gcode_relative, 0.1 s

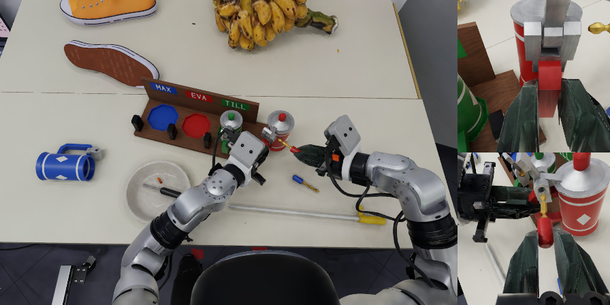R 305 -129 133, 48 72 -50, 70 -66 -27, 12. L 344 -62 89, 69 -64 -34, -68 -73 1, 14. Camera 79 30 678, 39 -2 -92, -5 -100 0

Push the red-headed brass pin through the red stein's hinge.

T1 G91 G1 X0.2 Y0.4 Z-0.1 A0.0 B-0.3 C0.0 S0.0
T2 G91 G1 X0.0 Y0.0 Z0.0 A0.0 B0.0 C0.0 S0.0
